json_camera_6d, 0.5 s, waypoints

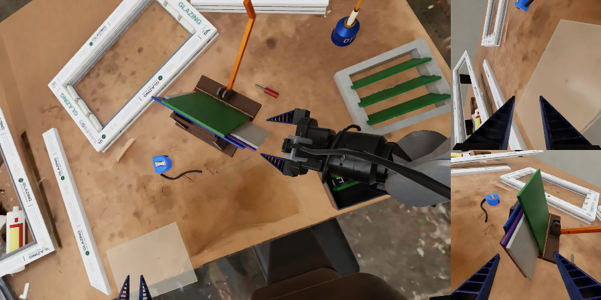R 100 -30 541, -76 -19 62, 15 -98 -12, 82. L -260 372 649, -20 -75 63, 72 32 61, 38. Camera 692, -22 -8 -97
{"right": {"position": [0.100, -0.030, 0.541], "rotation": [-0.627, -0.003, -0.779, 0.152, -0.981, -0.119], "gripper": 0.082}, "left": {"position": [-0.260, 0.372, 0.649], "rotation": [0.661, -0.577, -0.480, 0.725, 0.324, 0.608], "gripper": 0.038}}

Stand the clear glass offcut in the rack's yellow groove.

{"right": {"position": [0.100, -0.029, 0.542], "rotation": [-0.627, -0.004, -0.779, 0.154, -0.981, -0.119], "gripper": 0.082}, "left": {"position": [-0.225, 0.469, 0.658], "rotation": [0.872, -0.320, -0.369, 0.482, 0.436, 0.760], "gripper": 0.038}}
